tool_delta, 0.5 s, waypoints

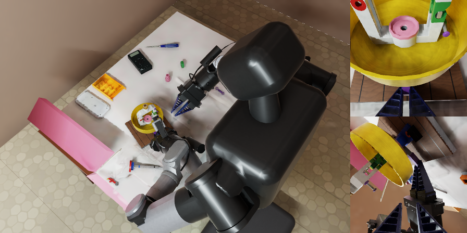R -9 1023 615, -71 55 -44, 69 65 -30, 21. L -90 1119 561, -46 60 65, 83 2 56, 10. Camera 1153, -1 86 50, 100 1 0

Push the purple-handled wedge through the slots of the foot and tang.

R500500500500500500499 L507500509500500500490
